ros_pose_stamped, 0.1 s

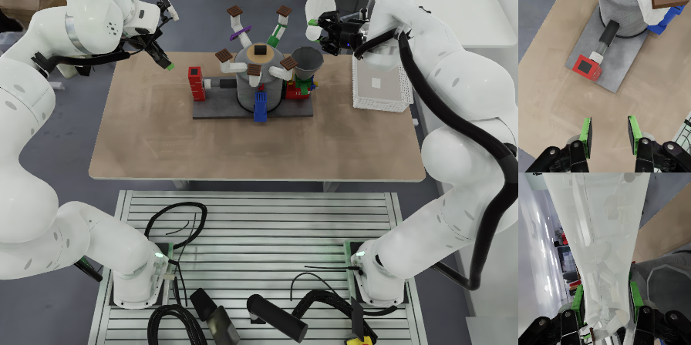R 657 -164 286, 56 76 -33, -20 -26 -94, 46. L 504 287 302, 23 -28 -93, -83 -55 -3, 41. Camera -192 25 1009, 43 -2 -91, 0 -100 2
right_pose: {position: {x: 0.6573, y: -0.1645, z: 0.2859}, orientation: {x: -0.772, y: 0.260, z: -0.180, w: 0.551}}
right_gripper: {position: 0.0463}
left_pose: {position: {x: 0.5040, y: 0.2868, z: 0.3024}, orientation: {x: 0.865, y: -0.467, z: 0.170, w: 0.072}}
left_gripper: {position: 0.0412}

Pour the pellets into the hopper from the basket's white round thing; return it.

right_pose: {position: {x: 0.6530, y: -0.1623, z: 0.2727}, orientation: {x: -0.788, y: 0.206, z: -0.239, w: 0.529}}
right_gripper: {position: 0.0059}
left_pose: {position: {x: 0.5040, y: 0.2868, z: 0.3025}, orientation: {x: 0.865, y: -0.466, z: 0.169, w: 0.073}}
left_gripper: {position: 0.0408}
